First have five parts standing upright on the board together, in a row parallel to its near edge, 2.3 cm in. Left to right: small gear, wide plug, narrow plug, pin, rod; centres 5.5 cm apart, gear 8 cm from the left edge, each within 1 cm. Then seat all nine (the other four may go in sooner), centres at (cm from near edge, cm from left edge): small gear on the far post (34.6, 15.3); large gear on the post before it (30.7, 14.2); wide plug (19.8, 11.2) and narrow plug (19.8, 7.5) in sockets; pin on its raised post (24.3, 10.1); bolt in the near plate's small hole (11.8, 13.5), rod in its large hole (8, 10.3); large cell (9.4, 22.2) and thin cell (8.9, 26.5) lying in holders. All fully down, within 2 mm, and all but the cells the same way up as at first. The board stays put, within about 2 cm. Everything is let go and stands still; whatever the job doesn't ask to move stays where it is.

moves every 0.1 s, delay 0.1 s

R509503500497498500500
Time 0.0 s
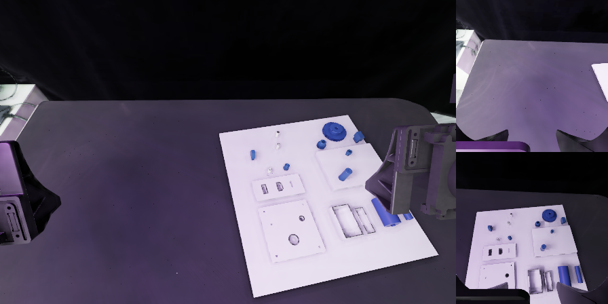C557 R561576286494571570600500508074 L434572278493567573600502508074

R517507500493497500500
R526517501488496500482
R531532500483496499482
R524541495480495500493
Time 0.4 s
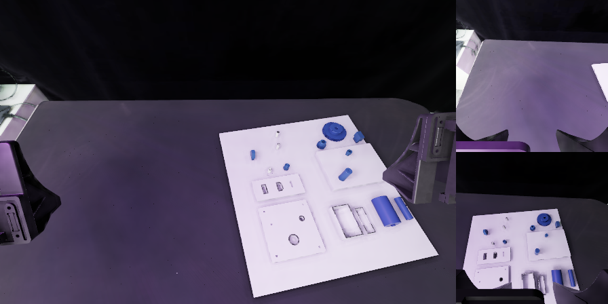C557 R568575290495572569600499508048 L434572278493567573600502508074

R523545491478494500485
R524542492479494501476
R528540494480495501490
R530541493479496500509
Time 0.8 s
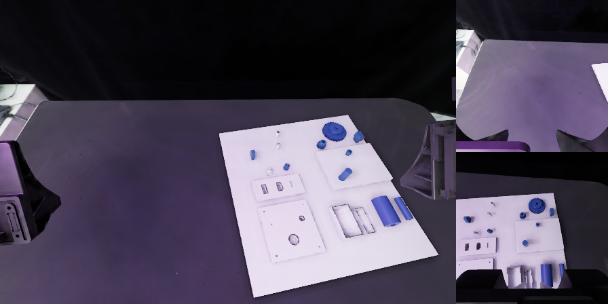C557 R578586291495582557599499510035 L434572278493567573600502508074

R530541491479496499500
R530541490478496498500
R523533489482497499500
R523534488482497499500
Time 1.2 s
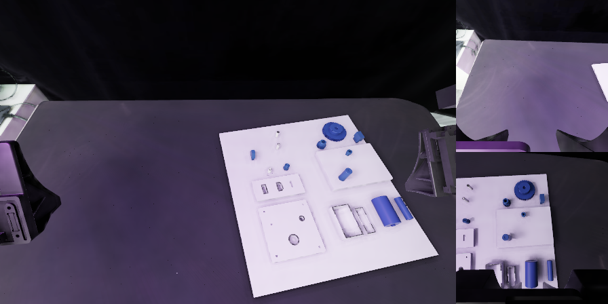C557 R587595293496590544599498512032 L434572278493567573600502508074

R526536488481497499500
R529538490480498499500
R527540488480498500500
R522537485482498500500
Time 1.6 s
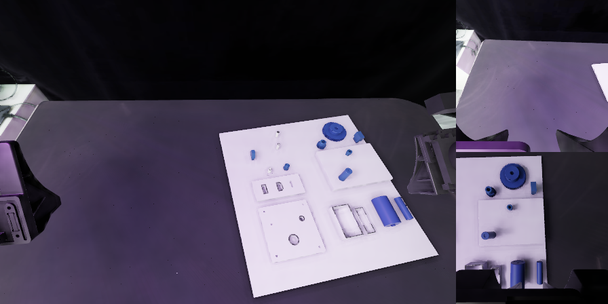C557 R595604295496594534599499515032 L434572278493567573600502508074

R518532484484498500500
R512523485487499500500
R507522486489499500500
R504522485491500500500
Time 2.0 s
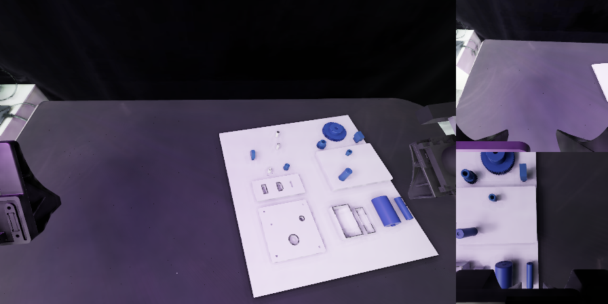C557 R599609295496596528599499516032 L434572278493567573600502508074

R503524485492500500500
R502526486492500500500
R502528486492501501500
R502527485492501501500
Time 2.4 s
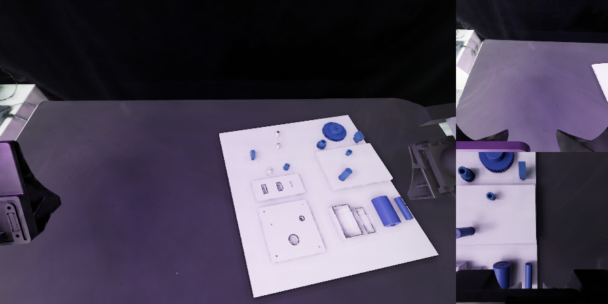C557 R599610295497596528599498517032 L434572278493567573600502508074

R501526486492501501500
R498524486492501501500
R496523487492501501500
R493523487492501502500
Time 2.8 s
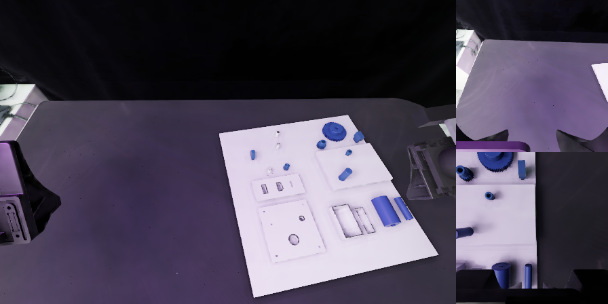C557 R599611295497596528599498517032 L434572278493567573600502508074

R494522487491501502500
R495522486491502502500
R495522486491502502500
R495521487492502502500
R495521487492502502500
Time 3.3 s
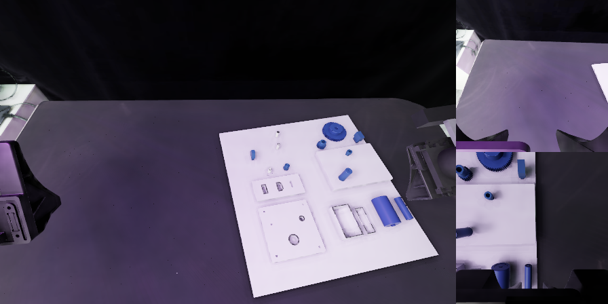C557 R599611295497596528599498517032 L434572278493567573600502508074

R495521487492501502500
R495521487492501502500
R495521487492501502500
R495521487492501502500
R495521487492501502500
R496519488492501501500
R497513491495501501500
R499505495
